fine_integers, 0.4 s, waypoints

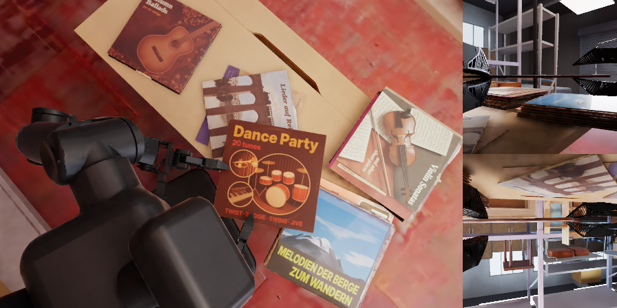R 205 -18 149, 79 62 3, -2 -1 100, 23. L 210 154 138, 80 -61 0, -1 -1 -100, 4. Camera 160 29 1232, 7 14 -99, 88 -47 0
20495,-1830,14878,8010,16555,16985,2307,21037,15389,13778,-8382,16698,-16764,363

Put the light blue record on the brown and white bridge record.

17371,-11046,14234,9232,16348,15709,4528,19189,27920,14132,-10536,15397,-14832,0
